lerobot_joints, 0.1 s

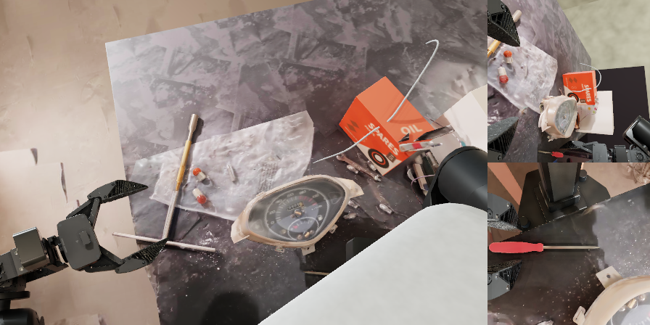R joints -74 -68 109 -152 -102 61 -43, 100 -172 28, -4 17 -99, 92 -37 -10, 40. L joints 21 42 5 -108 25 -7 -70, 318 165 111, 16 -96 -25, -99 -14 -7, 92. Camera 170 60 783, 27 -8 -96, -28 -96 0
{"right_j1.pos": -74.3, "right_j2.pos": -67.8, "right_j3.pos": 109.0, "right_j4.pos": -152.2, "right_j5.pos": -102.1, "right_j6.pos": 61.4, "right_j7.pos": -43.0, "right_grip.pos": 43, "left_j1.pos": 20.8, "left_j2.pos": 42.2, "left_j3.pos": 5.2, "left_j4.pos": -107.9, "left_j5.pos": 24.8, "left_j6.pos": -6.9, "left_j7.pos": -70.2, "left_grip.pos": 100}

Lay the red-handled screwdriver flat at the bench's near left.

{"right_j1.pos": -73.5, "right_j2.pos": -67.3, "right_j3.pos": 109.4, "right_j4.pos": -151.5, "right_j5.pos": -100.8, "right_j6.pos": 61.1, "right_j7.pos": -42.7, "right_grip.pos": 42, "left_j1.pos": 20.8, "left_j2.pos": 42.2, "left_j3.pos": 5.2, "left_j4.pos": -107.9, "left_j5.pos": 24.8, "left_j6.pos": -6.9, "left_j7.pos": -70.2, "left_grip.pos": 100}
